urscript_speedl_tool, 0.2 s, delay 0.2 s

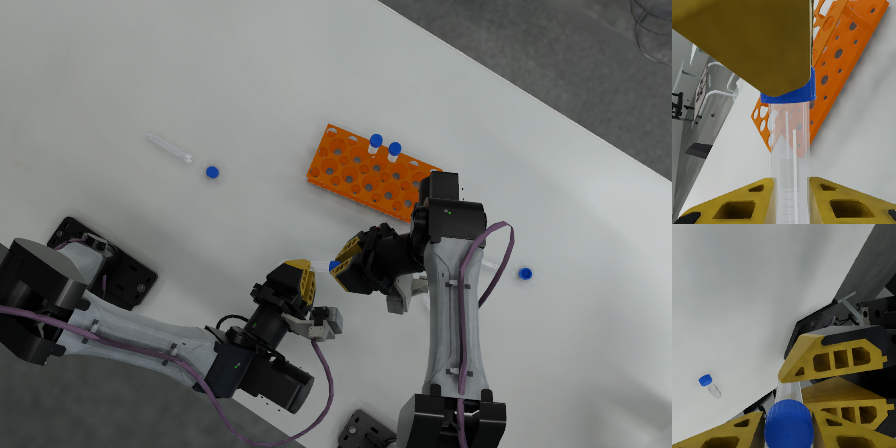R 8 819 8, -79 59 -16, -28 -58 -77, 21. L -47 839 5, 50 36 79, 27 80 -53, 13. Camera 971, 0 100 9, 100 0 0

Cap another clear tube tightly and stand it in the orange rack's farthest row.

speedl(in_tool([0.000, 0.000, 0.000, -0.01, 0.02, 0.02]), a=5) # right
rq_move(206) # right
speedl(in_tool([0.000, 0.003, -0.003, 0.00, 0.00, 0.00]), a=5) # left
rq_move(255) # left
